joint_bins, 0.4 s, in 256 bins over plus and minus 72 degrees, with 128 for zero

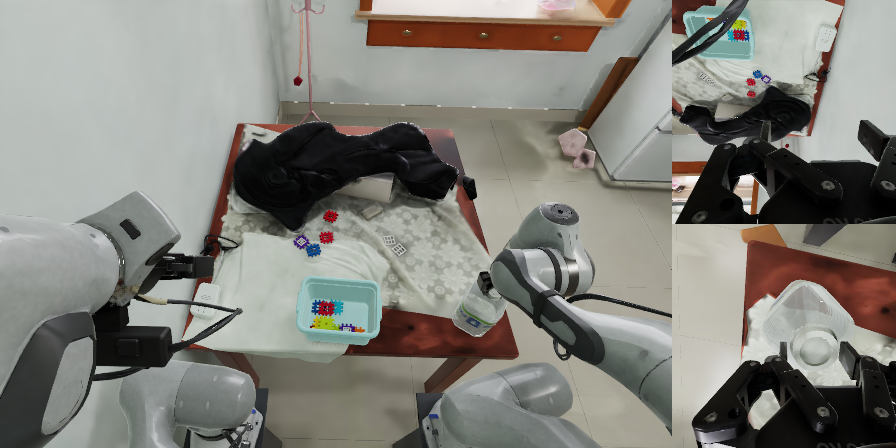R joints 17 -47 -36 -164 -29 119 -4, 298 -396 209, 0 0 -100, -19 98 0, 56. L joints -5 -78 -4 -123 -1 74 -6, 124 269 624, 50 0 -87, 0 100 0, 87. Camera -138 31 1118, 57 0 -82, 2 -100 2

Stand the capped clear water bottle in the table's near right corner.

129 122 133 135 133 115 128 254 128 128 128 128 128 128 128 253
